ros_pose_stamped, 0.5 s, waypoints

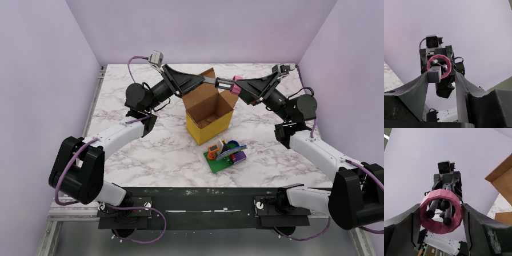R 312 -103 368, 57 76 31, 44 4 -90, 57. L 325 20 380, 43 -82 37, -54 10 84, 38. Camera -107 49 848, 48 -1 -88, -1 -100 0
right_pose: {position: {x: 0.3117, y: -0.1025, z: 0.3680}, orientation: {x: -0.579, y: 0.092, z: -0.379, w: 0.716}}
right_gripper: {position: 0.0575}
left_pose: {position: {x: 0.3245, y: 0.0197, z: 0.3797}, orientation: {x: 0.561, y: 0.011, z: 0.371, w: 0.740}}
left_gripper: {position: 0.0376}

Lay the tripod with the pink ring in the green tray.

right_pose: {position: {x: 0.3119, y: -0.1027, z: 0.3679}, orientation: {x: -0.579, y: 0.093, z: -0.379, w: 0.716}}
right_gripper: {position: 0.0168}
left_pose: {position: {x: 0.3293, y: 0.0176, z: 0.3745}, orientation: {x: 0.566, y: 0.024, z: 0.373, w: 0.735}}
left_gripper: {position: 0.0375}
